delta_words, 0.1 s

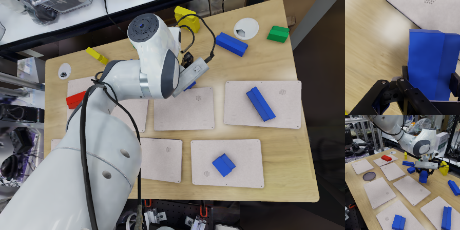R -148 632 229, 0 100 4, -80 2 -60, 55. Camera 700, -28 95 11, 96 28 0

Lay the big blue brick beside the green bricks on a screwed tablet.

R left 9 up 9 near 104 tipnear 1 close 40
